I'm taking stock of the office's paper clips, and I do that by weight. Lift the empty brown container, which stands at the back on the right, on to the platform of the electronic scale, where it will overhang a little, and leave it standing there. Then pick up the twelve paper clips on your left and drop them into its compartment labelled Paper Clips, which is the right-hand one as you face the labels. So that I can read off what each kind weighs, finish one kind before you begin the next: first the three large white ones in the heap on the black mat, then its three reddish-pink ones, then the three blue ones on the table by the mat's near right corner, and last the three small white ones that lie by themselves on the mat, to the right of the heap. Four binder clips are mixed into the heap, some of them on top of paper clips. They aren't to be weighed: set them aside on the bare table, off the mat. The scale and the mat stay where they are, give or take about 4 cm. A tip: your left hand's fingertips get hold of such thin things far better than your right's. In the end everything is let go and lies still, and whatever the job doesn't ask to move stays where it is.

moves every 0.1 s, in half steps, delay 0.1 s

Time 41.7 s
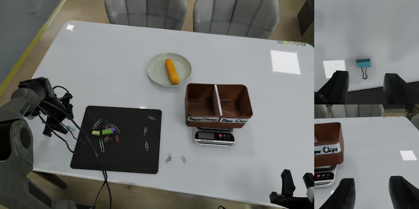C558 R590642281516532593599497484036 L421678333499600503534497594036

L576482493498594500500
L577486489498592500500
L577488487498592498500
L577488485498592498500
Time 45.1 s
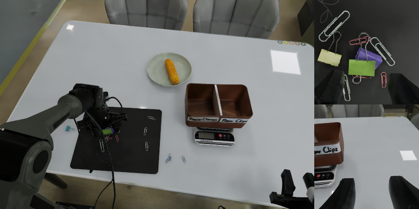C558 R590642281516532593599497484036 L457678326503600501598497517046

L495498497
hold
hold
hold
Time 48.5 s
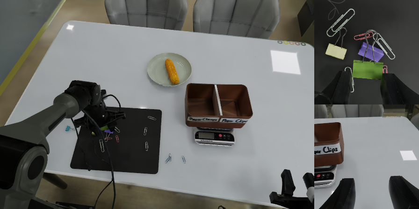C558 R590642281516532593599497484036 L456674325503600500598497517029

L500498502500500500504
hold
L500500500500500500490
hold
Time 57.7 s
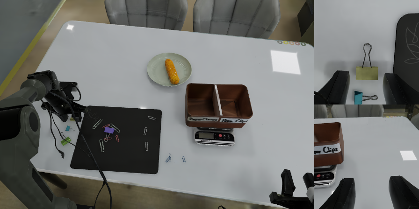C558 R590642281516532593599497484036 L421683341503600500599497485035

L504506501
L504506501
L504504499
hold
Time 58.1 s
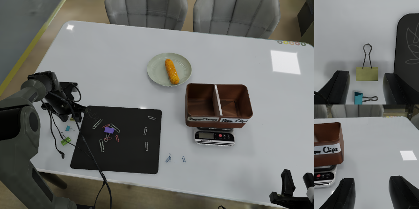C558 R590642281516532593599497484036 L421684341503600500599497485035

hold
hold
hold
L506470501500500500516
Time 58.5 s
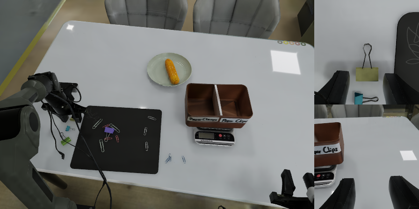C558 R590642281516532593599497484036 L421684341503600500599497484035

L512440500500500500516
L564438485500504500508
L612448467500506500500
L646468453498508498500
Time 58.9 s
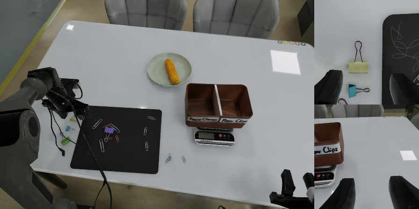C558 R590642281516532593599497484036 L427677341503600502598497483050

L655482445496506499500
L634498451494504499500
L615510458
L570524472
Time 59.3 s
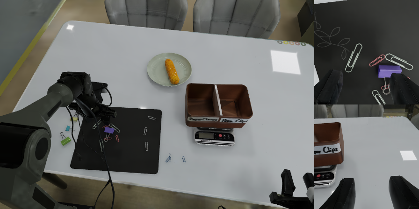C558 R590642281516532593599497484036 L451675334503600501597497476050

L536532486
L511524496
L504516499
L502510500
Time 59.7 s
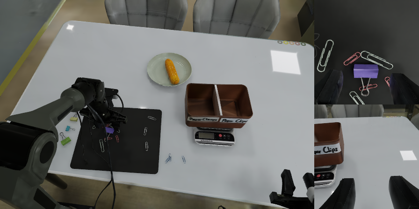C558 R590642281516532593599497484036 L457678331503600500597497476050

L502508500
L502508498
L502506498
L502504498
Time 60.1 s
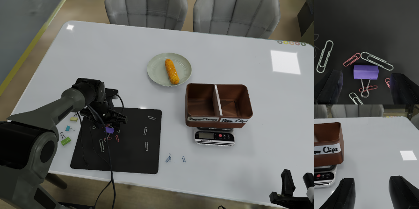C558 R590642281516532593599497484036 L457679331503600500597497477050

hold
hold
hold
hold
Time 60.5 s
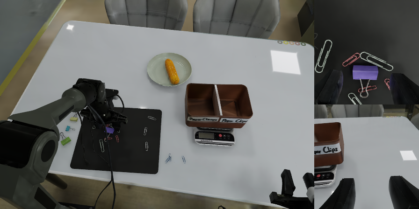C558 R590642281516532593599497484036 L457679331503600499597497478050

L500510500500494500500
L500520500500486500500
L500526500500486500500
L500528500500492500500
L500522500
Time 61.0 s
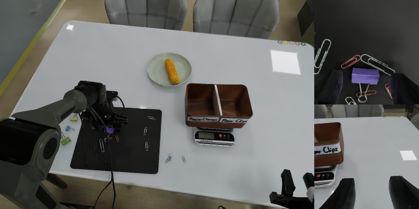C558 R590642281516532593599497484036 L457682330503600499599497483050

L500516502
L500508502500500500472
L500504502500500500472
L500500500500500500485
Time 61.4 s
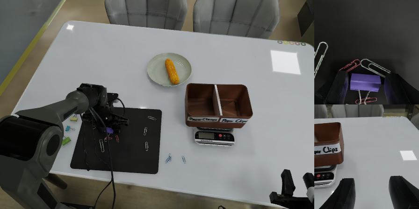C558 R590642281516532593599497484036 L457685330503600499599497484035

L500500500502500500492
L500500500500500500492
L500500500500500500492
L500490500
L500478500
L500462500
L500446502
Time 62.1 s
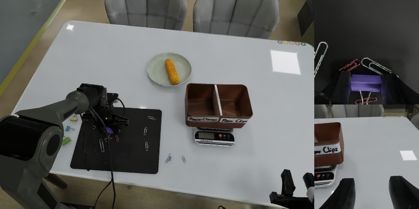C558 R590642281516532593599497484036 L458685330503600499599497484031

L500444502
L498452500
L496468501
L496478499
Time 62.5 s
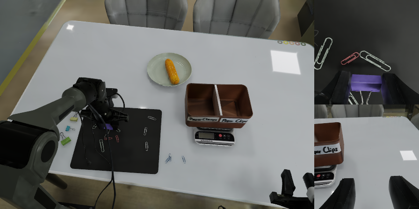C558 R590642281516532593599497484036 L458678331503600499599497485031

L496484501
L496486501
L496488503
L494488503
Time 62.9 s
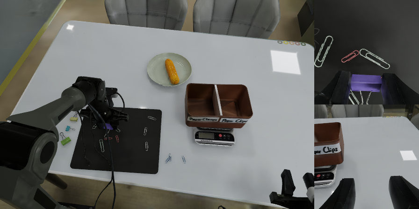C558 R590642281516532593599497484036 L458677331503600499599497485031

L496490503
L496494501
L496498501
hold
